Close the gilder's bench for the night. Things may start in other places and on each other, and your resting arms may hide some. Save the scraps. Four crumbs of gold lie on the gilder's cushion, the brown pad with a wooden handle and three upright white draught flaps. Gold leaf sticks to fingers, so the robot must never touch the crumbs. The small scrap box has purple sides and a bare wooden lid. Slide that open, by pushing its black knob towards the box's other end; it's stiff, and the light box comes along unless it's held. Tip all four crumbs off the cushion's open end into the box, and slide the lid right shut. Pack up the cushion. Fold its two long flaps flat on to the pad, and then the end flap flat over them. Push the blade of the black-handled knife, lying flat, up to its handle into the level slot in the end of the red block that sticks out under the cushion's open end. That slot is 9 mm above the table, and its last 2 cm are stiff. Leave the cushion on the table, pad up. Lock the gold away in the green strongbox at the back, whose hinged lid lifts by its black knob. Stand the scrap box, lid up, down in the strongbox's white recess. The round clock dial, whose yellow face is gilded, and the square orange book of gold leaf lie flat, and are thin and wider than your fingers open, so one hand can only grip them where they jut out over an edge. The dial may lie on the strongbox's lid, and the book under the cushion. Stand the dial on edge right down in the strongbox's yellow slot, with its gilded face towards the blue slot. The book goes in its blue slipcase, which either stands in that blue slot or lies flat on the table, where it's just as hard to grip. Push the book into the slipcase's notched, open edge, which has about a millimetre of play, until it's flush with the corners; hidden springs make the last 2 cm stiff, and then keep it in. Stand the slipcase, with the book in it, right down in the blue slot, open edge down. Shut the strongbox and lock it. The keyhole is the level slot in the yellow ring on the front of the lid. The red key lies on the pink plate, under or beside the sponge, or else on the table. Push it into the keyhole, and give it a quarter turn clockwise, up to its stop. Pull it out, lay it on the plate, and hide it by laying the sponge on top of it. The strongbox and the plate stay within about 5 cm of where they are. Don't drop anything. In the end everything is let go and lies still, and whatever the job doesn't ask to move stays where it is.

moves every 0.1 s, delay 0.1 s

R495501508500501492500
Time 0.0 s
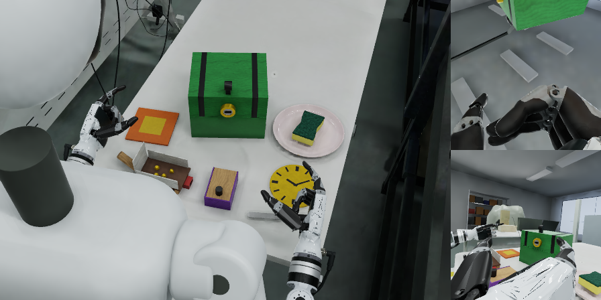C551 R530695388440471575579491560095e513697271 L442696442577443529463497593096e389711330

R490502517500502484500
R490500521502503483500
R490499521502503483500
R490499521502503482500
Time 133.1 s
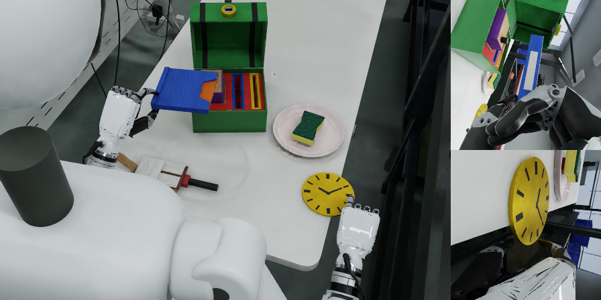C551 R571736397522549584513413547037e534699292 L460687436583511555498402522021e372704355

R496500505
R495501506
R494500507
R494500507
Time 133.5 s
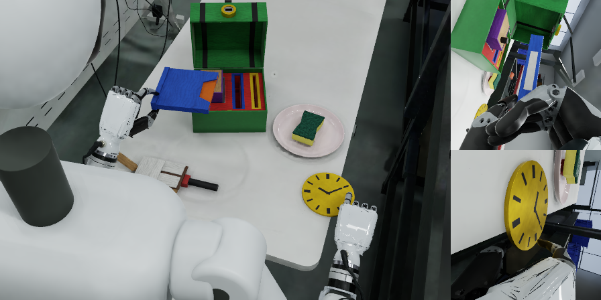C551 R570736398523549584513413547037e534699293 L460687436583511555498402522021e372704355

R494500507e493505505
R495500505e493505504
R496501503
R498500502
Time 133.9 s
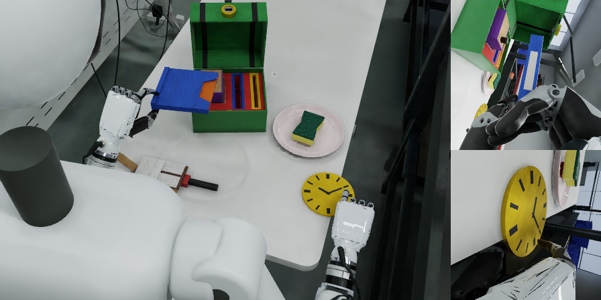C551 R569736400523549584512413547037e532700294 L460687436583511555498402522021e372704355

hold
hold
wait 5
R500500500500500500461
R500500500500500500461
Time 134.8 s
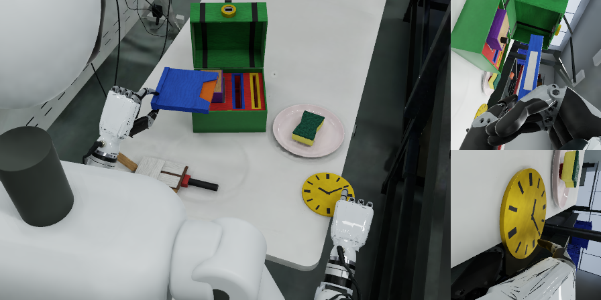C551 R568736401522549585513413547037e532701294 L460687436583511555498402522021e372704355

R500500500500500500492
hold
hold
hold
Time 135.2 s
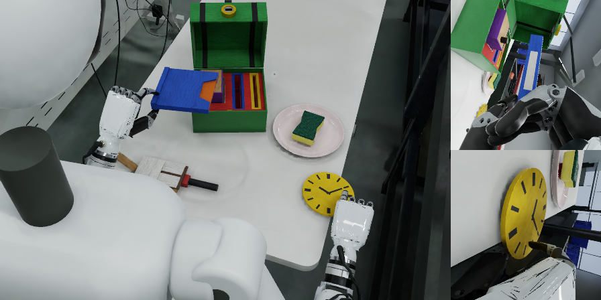C551 R569735401522548585513412547009e532700294 L460687436583511555498402522021e372704355

R499492500
R499484500
R500475497
R501471495
R499468493
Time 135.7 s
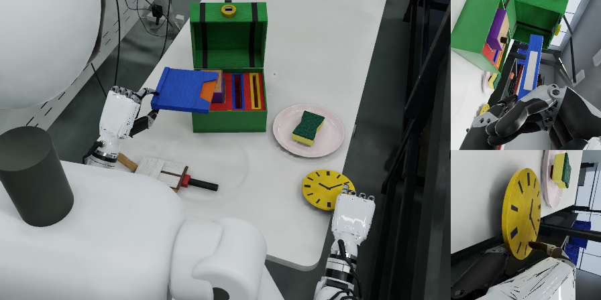C551 R568729401522549584513413547008e532699290 L460687436583511555498402522021e372704355

R498467493
R499480495
R500493497
R501498499
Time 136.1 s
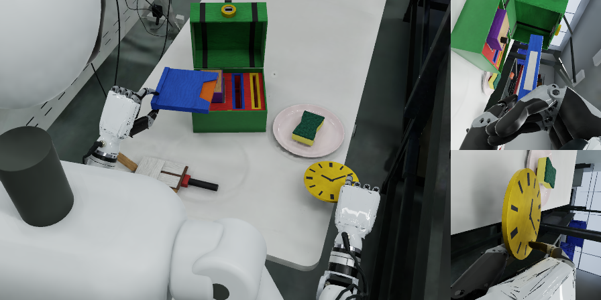C551 R568719399522549584513413547008e534696284 L460687436583511555498402522021e372704355

R500497500
R501497500
R501497499
R501498499
hold
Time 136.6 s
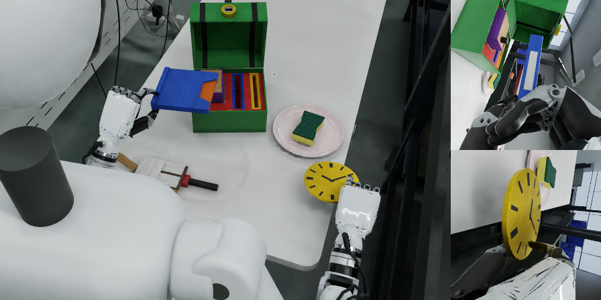C551 R568719399522549584513413547008e534695284 L460687436583511555498402522021e372704355

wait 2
R488488514499497493499
R476477527497494487499
R470470533496492485499
R472469533496493485499
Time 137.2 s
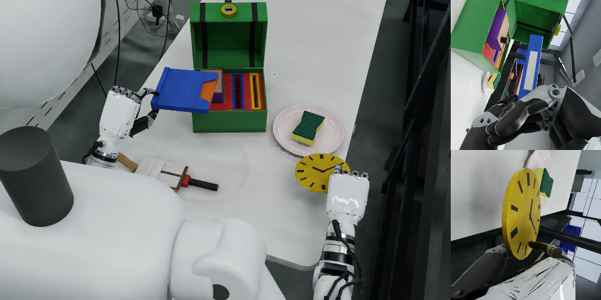C551 R561714405524550584500414551008e537695285 L460687436583511555498402522021e372704355

R471468534497493485499
R471467534497493484499
R473468534497493484499
R475468534498492484499
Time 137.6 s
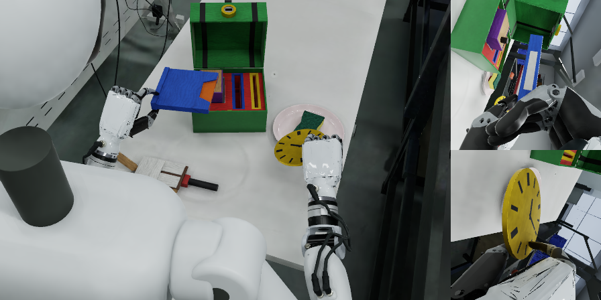C551 R549703418526550582476421556008e543693293 L460687436583511555498402522021e372704355

R478471532498492485499
R481474529497493485499
R486480522498495489499
R487480523499495488499
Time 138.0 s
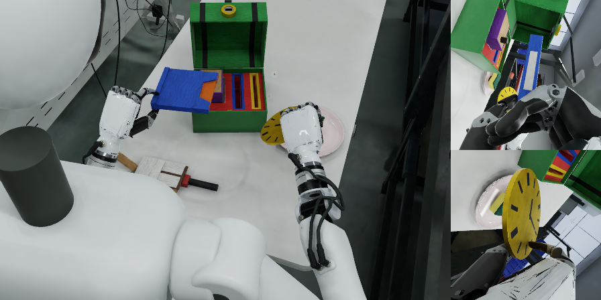C551 R540695430528549582455431557008e549690303 L460687436583511555498402522021e372704355

R484482527497494485499
R492484519499496490499
R495484518500496491499
R490490521497495487499
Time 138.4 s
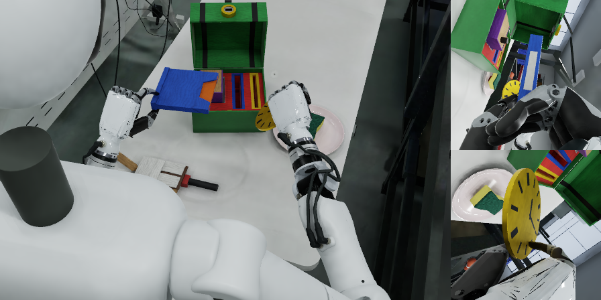C551 R535690438530548583441441555008e553687313 L460687436583511555498402522021e372704355

R490485525497494485499
R492483526497494485499
R494484526497494485499
R494484527498494485499
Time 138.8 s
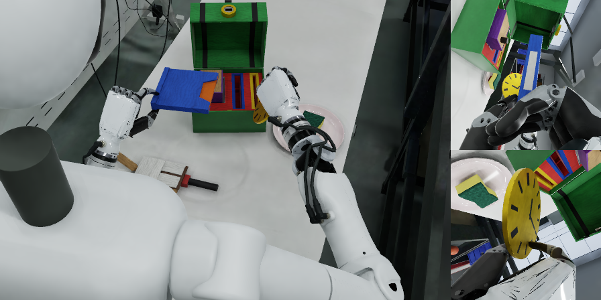C551 R530688445531548582427457553008e556684322 L460687436583511555498402522021e372704355

R495486527498494484499
R494487526497493484499
R494486526497493485499
R495485527498494485499
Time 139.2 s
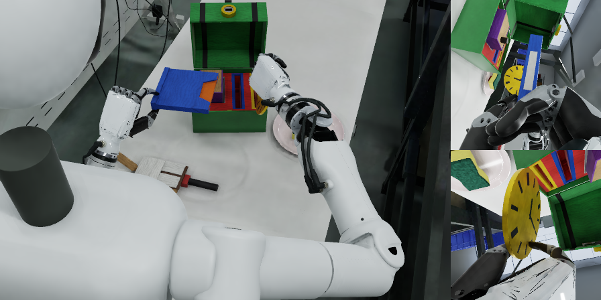C551 R527686456534545582413481546008e557677336 L460687436583511555498402522021e372704355

R494486526498494485499
R493486526497493486499
R493489526498494488499
R492491525499496489499
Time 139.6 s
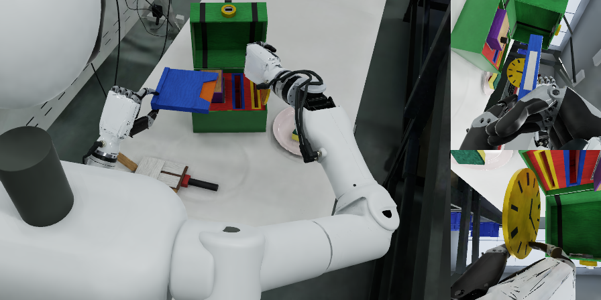C551 R525684465535543583407503538008e555669348 L460687436583511555498402522021e372704355

R490498523499497492499e493481524
R489501522500497494499e492483522
R494500520501499496499
R492504516
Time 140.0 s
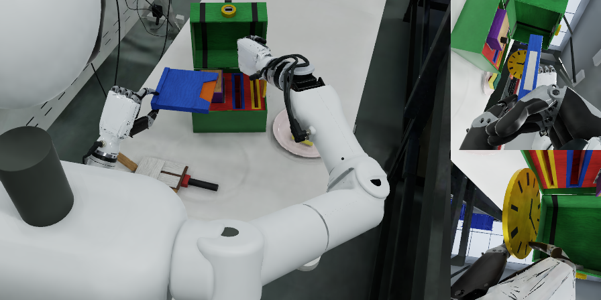C551 R522686473536541584407514533008e552664357 L460687436583511555498402522021e372704355

R491508512
R494505507
R495504506
R496505506
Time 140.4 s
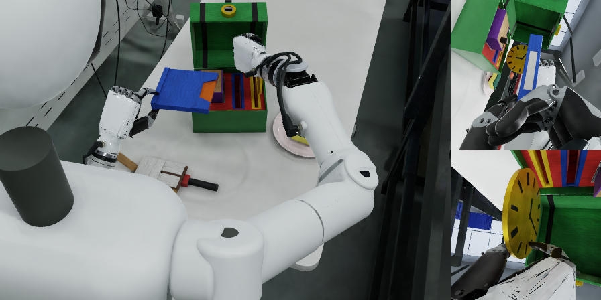C551 R519688477536540584407514533008e549664360 L460687436583511555498402522021e372704355

R496505506
R496504505e497496505
R496504505e498495505
R499501506
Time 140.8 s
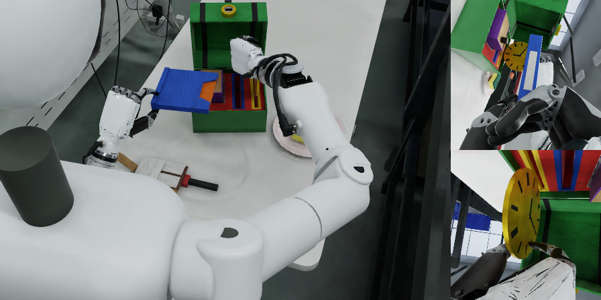C551 R518691479536541584407514533008e547663362 L460687436583511555498402522021e372704355

R498502506
R497503503
R498501502
hold
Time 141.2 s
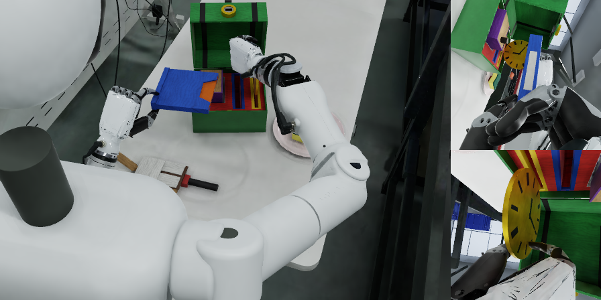C551 R518691480536541584407514533008e546663363 L460687436583511555498402522021e372704355

hold
hold
R500502501
R501505501
R501505500
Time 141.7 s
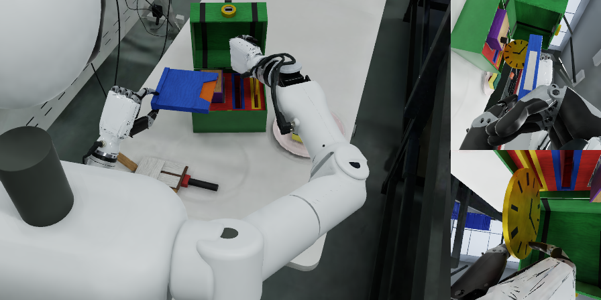C551 R518692481536540584407514533008e546663363 L460687436583511555498402522021e372704355

R500506500
R500506500
R500507500
R500507499
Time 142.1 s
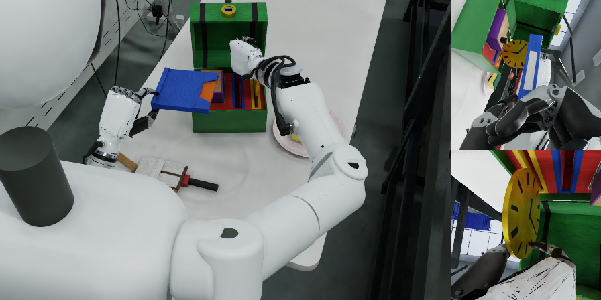C551 R518693481536540584407514533008e545664363 L460687436583511555498402522021e372704355

R500508499
R500509499
R500510499
R500509500
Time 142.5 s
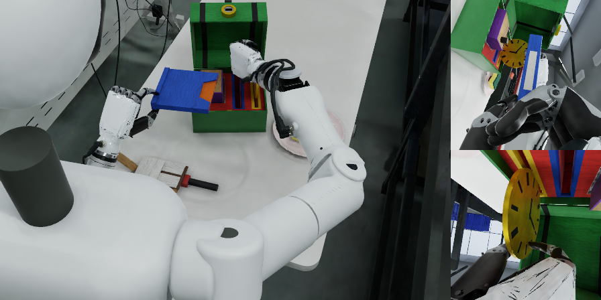C551 R518695481536540584407514533008e545665363 L460687436583511555498402522021e372704355

R500508500
R500508500
R500509499
R500509499
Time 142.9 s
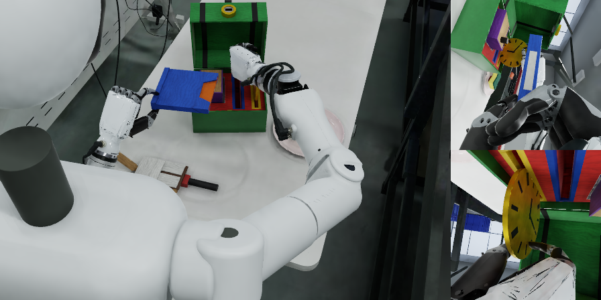C551 R518698481536540584407514533008e544665363 L460687436583511555498402522021e372704355

R500509499
R500509500
R500509500
R500509499
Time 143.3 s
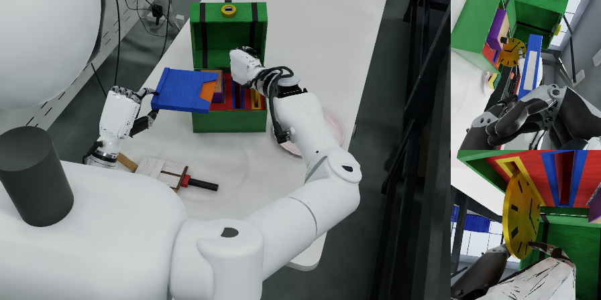C551 R518700481536540584407514533008e544667363 L460687436583511555498402522021e372704355

R500509499
R500509499
R500508500
R500509500
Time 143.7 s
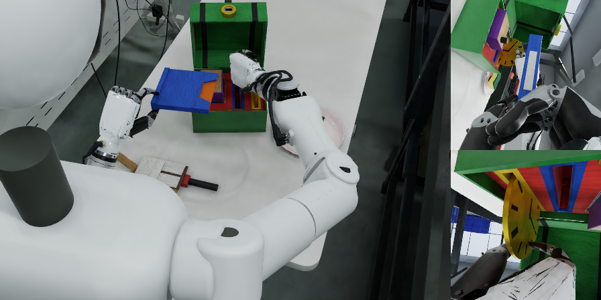C551 R518703481536540584407514533008e543668363 L460687436583511555498402522021e372704355

R500508499
R500509499
R500509500
R500509499
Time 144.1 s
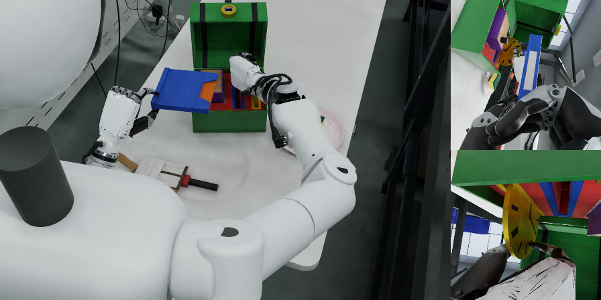C551 R518705481536540584407514533008e542668364 L460687436583511555498402522021e372704355

R500508499
R500500500
R500500500500500500499
hold
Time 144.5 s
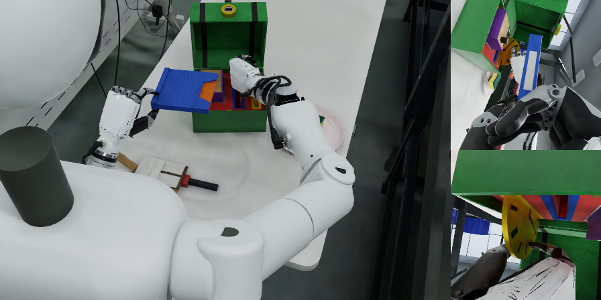C551 R518707481536540584407514533008e541669364 L460687436583511555498402522021e372704355

hold
hold
hold
R501502499
R502503498499500500499
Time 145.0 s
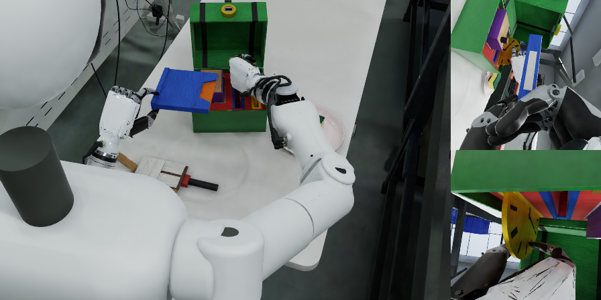C551 R517706481536540585407514533008e542669364 L460687436583511555498402522021e372704355

R501504498
R501505499
R501506499
R501507500
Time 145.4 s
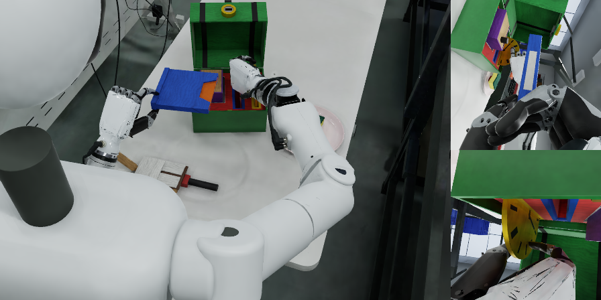C551 R518707481535540585406514533008e541669363 L460687436583511555498402522021e372704355

R501507500
R500507499
R500500500500500500499
hold
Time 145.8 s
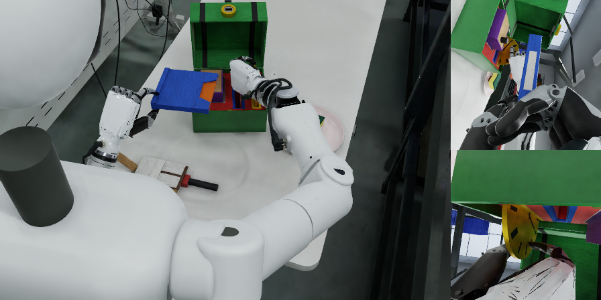C551 R518708481535540585406513533008e541670364 L460687436583511555498402522021e372704355

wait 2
R500501500500500500524
R500501500500500500524
R500501500500500500512
hold
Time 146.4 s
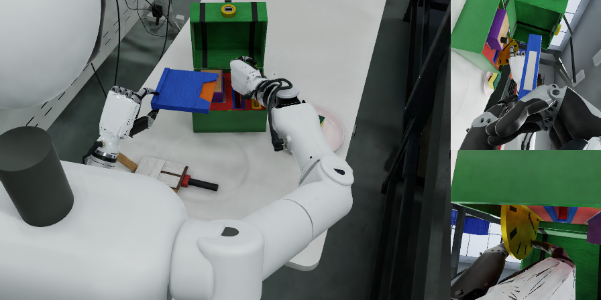C551 R518708481535540585406513533019e541670363 L460687436583511555498402522021e372704355

hold
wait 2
R502487493500501502500
R506474486499502503500
R512467483500502503500
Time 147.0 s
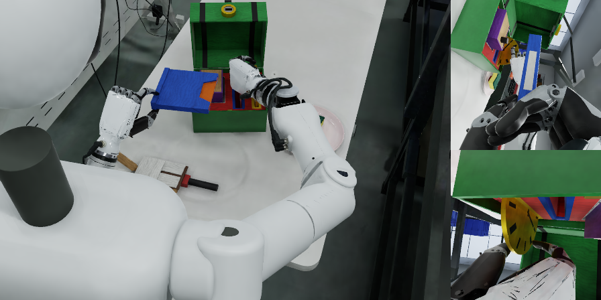C551 R517705479535541584406511533019e543669362 L460687436583511555498402522021e372704355

R510481489
R511489493499503505500
R511489492498506510500
R514487492498508513500
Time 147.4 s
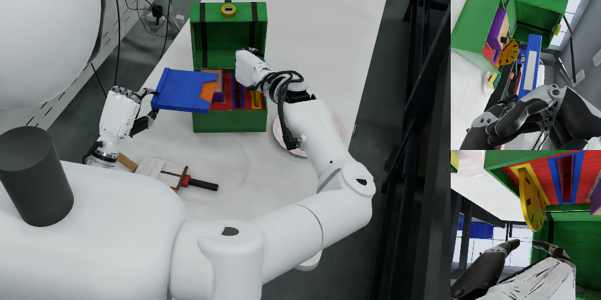C551 R521697475535544582407505537019e549668357 L460687436583511555498402522021e372704355

R514492491497508514500
R516492492497509515500 L508498504500500508490
R515492492496509516500 L515497509501500515490
R515493492496509516500 L518493510502500518490
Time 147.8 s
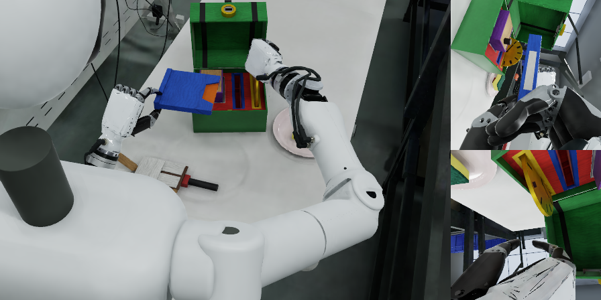C551 R527692473534555576414486549019e551669354 L462688438581518555506403522021e372703357

R515492492497509515500 L520494511502500519490
R514493491497509515500 L520492510503500518490
R514493491497509516500 L519492511503499518490
R514492492497509516500 L520492511502500519490
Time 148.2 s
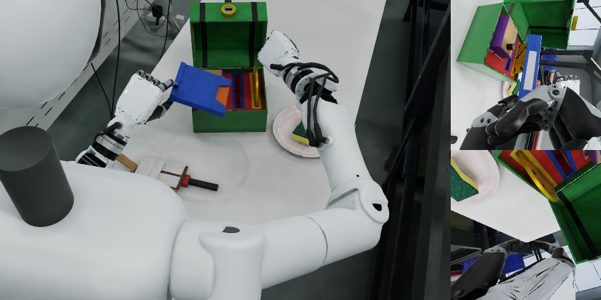C551 R532688470530565570425471559019e553671351 L470687442575536556529407521021e371699365

R515492492497509516500 L520492511502500519490
R514491492497509516500 L520492511503500519490
R514492492497509516500 L521492511503500519490
R514491493497508516500 L522491511502500518490
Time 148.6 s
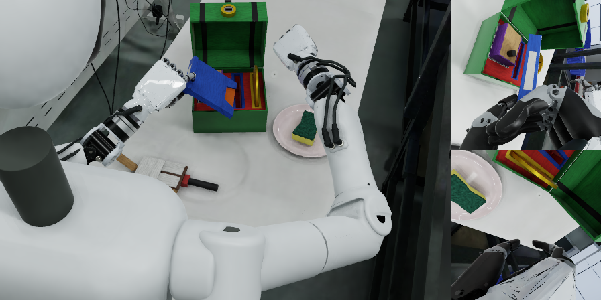C551 R539683467520576562445456571019e553673348 L478685447559557557558421520021e374691379

R514492493497509516500 L522491511502500518490
R514490493497509516500 L521492512503500519490
R512491492497509516500 L521491512503500519490
R510493494498507512500 L521491512503499518490
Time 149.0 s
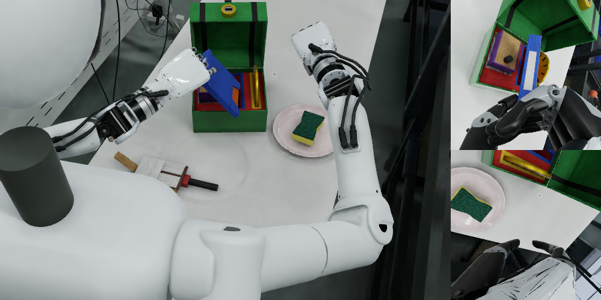C551 R545679464509582556468449580019e554674346 L487684451540570558577440519021e382683390

R505496496498504508500 L522491511503499518490
R502497498499502504500 L522492511502500519490
R500497500 L522491512502500519490
L522491512502500518490
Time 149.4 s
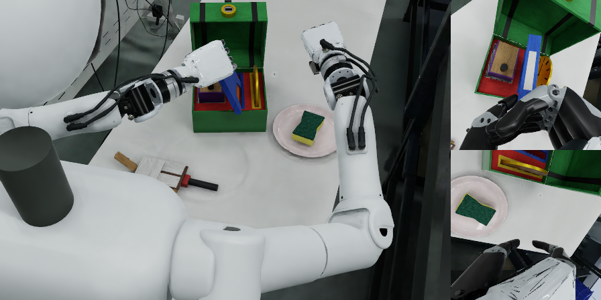C551 R547678463504584554477448582019e554675345 L495682456519578560591463519021e394672398

L522492511502500518490
L520493512502499517490
L519494512502499516490
L514500512502500513490
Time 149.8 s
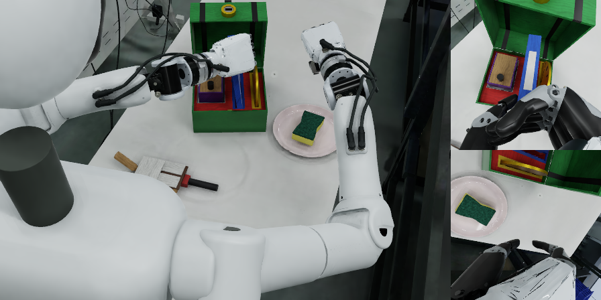C551 R547678463504584554477448582020e554675345 L503681461498579562597488519021e408661402

L510503512501500508490
L505505510500499505490
L503505507
L501506506
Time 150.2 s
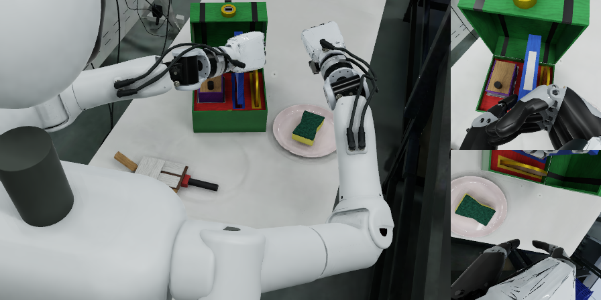C551 R547678463504584554477448582020e554675345 L507682465489578562598498519021e416656402

L499506507
L499505506
L499506505
L499506505
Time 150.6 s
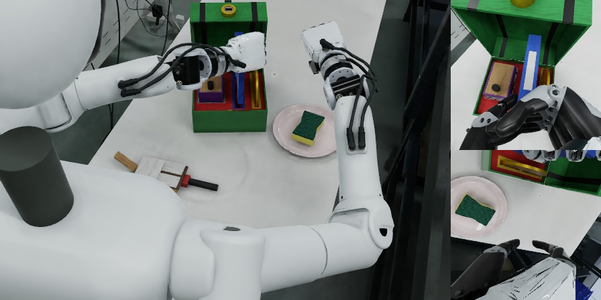C551 R547678463504584554477448582020e554675345 L507684467489577562598499519021e417656402

L499506505e501496501
L500504503e500495501
L499500503
L499499502
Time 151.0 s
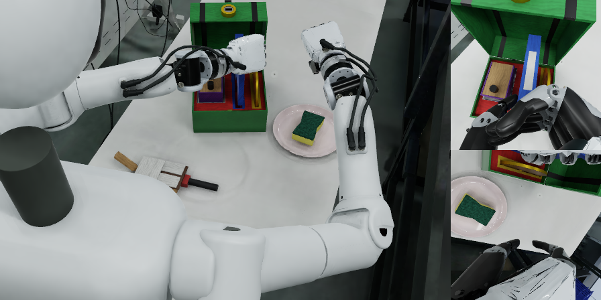C551 R547678463504584554477448582020e554675345 L507686468489577562598499519021e417655402

L499499501
L499499501
L499500502
L499500501
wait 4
L498502501501502500490
L496505502501503499490
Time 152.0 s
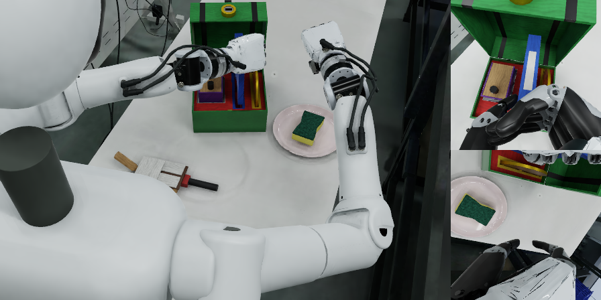C551 R547678463504584554477448582020e554675345 L507686469489577563598499519021e417655402

L496505502
L498506501
L500505499
L500507499
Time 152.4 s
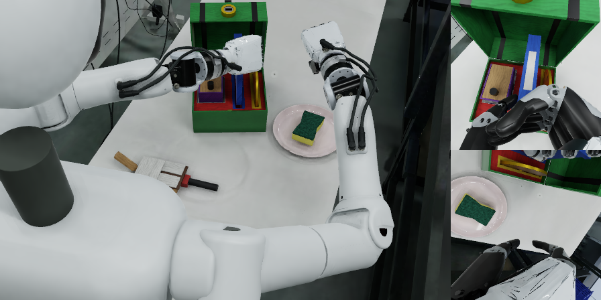C551 R547678463504584554477448582020e554675345 L506687469491577563599498517021e415656402

L500507500
L500506501
L500506501501501500490
L500507500
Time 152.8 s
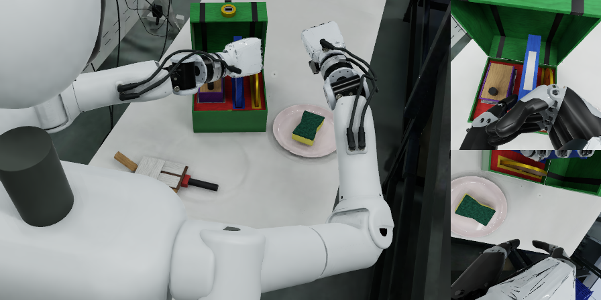C551 R547678463504584554477448582020e554675345 L506689469491577564599497516021e415657402

L500508500501500500490
L500508499502500500490
L500509497503500501490e500501500
L501507497e500499501
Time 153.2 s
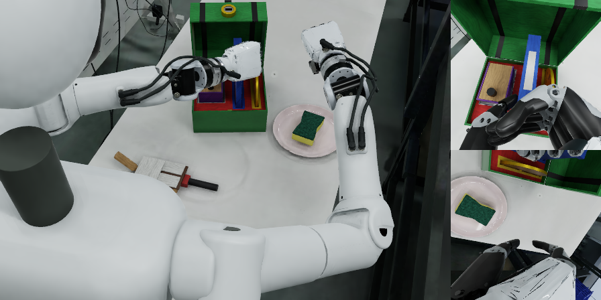C551 R547678463504584554477448582020e554675345 L506692469491575566599497516021e415659402

L500505499
L500505499502500500490
L500505499
L500507498
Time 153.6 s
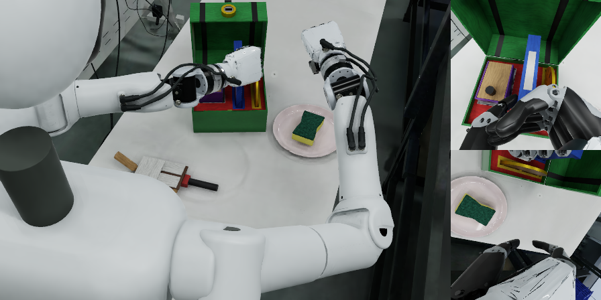C551 R547678463504584554477448582020e554675345 L506693469491573568599497516021e415659402

L500508499
L500508499
L500508500
L500509500
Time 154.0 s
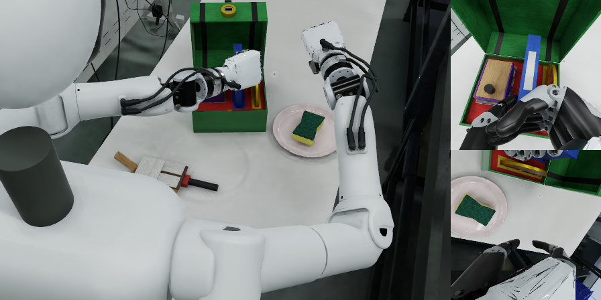C551 R547678463504584554477448582020e554675345 L506696469491573568599497516021e415660401

L500508499
L501508499
L501508500
L500508499
